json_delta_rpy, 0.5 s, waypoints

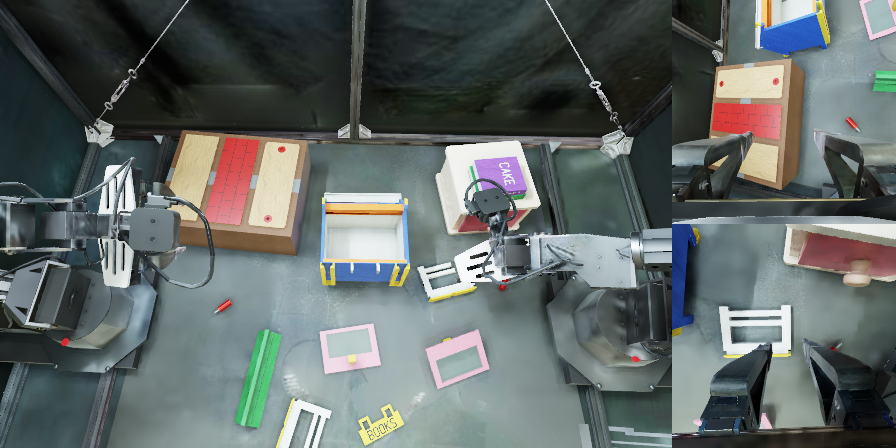R 104 -233 70, 28 10 -95, 29 -96 -1, 28. L 90 260 240, 38 -42 -83, -91 -1 -41, 59. Camera -154 8 792, 42 3 -91, 3 -100 -1

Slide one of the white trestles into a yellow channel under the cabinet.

{"right": {"position": {"x": -0.2, "y": 0.1, "z": -61.3}, "rotation": {"roll": -0.6, "pitch": 0.4, "yaw": -0.5}}, "left": {"position": {"x": 0.0, "y": 0.0, "z": -0.1}}}
